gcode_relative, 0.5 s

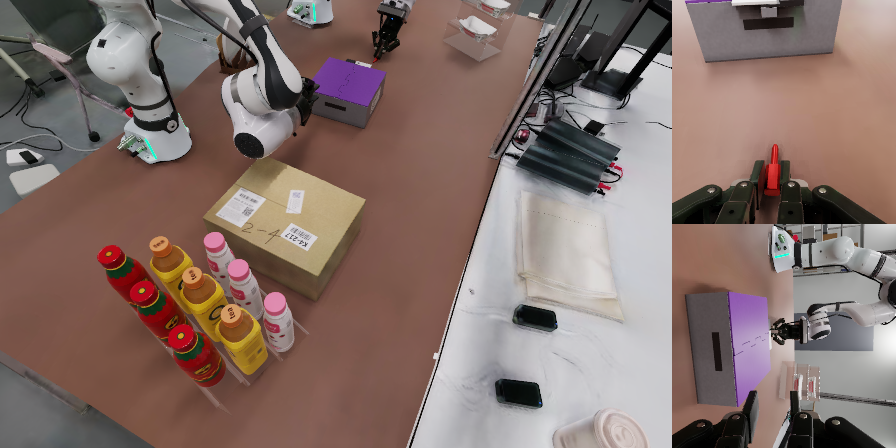R 422 -313 231, -9 97 -20, -1 20 98, 30. L 385 347 22, -6 -82 -57, -100 7 0, 13. Camera 846 -1122 841, -22 55 -80, 90 44 6

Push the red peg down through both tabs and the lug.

T1 G91 G1 X0.0 Y0.0 Z0.0 A0.0 B0.0 C0.0 S30.0
T2 G91 G1 X14.4 Y-33.7 Z41.0 A13.9 B1.1 C2.3 S0.4
